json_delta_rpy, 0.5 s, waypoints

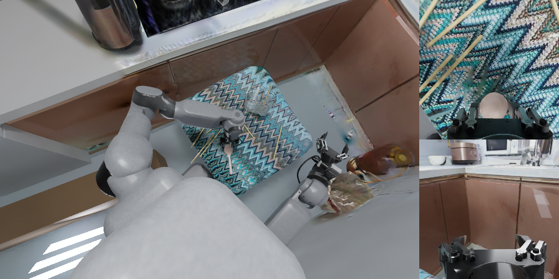R 657 -198 274, 95 14 -27, 15 -99 0, 88. L 357 124 18, -11 -12 -99, 78 -62 -1, 46. Camera 100 9 1148, 19 19 -96, 71 -71 0

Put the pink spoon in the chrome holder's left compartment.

{"left": {"position": {"x": 107.4, "y": 30.6, "z": 148.3}, "rotation": {"roll": 17.3, "pitch": -13.9, "yaw": -14.7}, "grip": 0.02}}
